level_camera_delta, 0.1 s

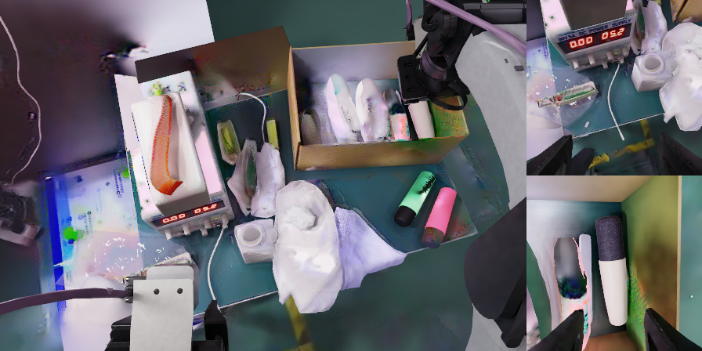R 257 534 361, 24 92 32, 97 -26 1, 39. L -101 437 7, -2 78 62, 100 1 2, 56. Camera 660, -3 93 36, 100 3 0

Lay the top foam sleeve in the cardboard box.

R487459480511496509505 L500500500500500500501
